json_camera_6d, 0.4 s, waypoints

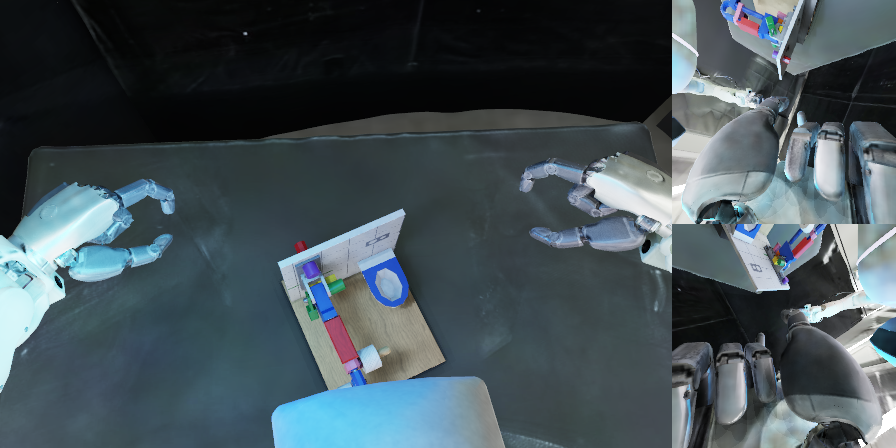R 248 -18 746, -78 22 59, 19 98 -11, 46, tips -47 -68 201, -43 -122 200, -20 -77 98, -1 -80 91, 17 -86 81. L -211 0 745, 71 9 70, 2 -99 10, 25, tips -45 81 195, -44 113 195, -20 75 101, 1 78 94, 18 84 83. Camera 1037, 0 -33 -94
{"right": {"position": [0.248, -0.018, 0.746], "rotation": [0.597, -0.024, 0.802, 0.189, 0.976, -0.112], "gripper": 0.046, "thumb": [-0.047, -0.068, 0.201], "index": [-0.043, -0.122, 0.200], "middle": [-0.020, -0.077, 0.098], "ring": [-0.001, -0.080, 0.091], "little": [0.017, -0.086, 0.081]}, "left": {"position": [-0.211, 0.000, 0.745], "rotation": [-0.704, 0.057, 0.707, 0.021, -0.995, 0.101], "gripper": 0.025, "thumb": [-0.045, 0.081, 0.195], "index": [-0.044, 0.113, 0.195], "middle": [-0.020, 0.075, 0.101], "ring": [0.001, 0.078, 0.094], "little": [0.018, 0.084, 0.083]}}

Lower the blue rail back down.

{"done": true}
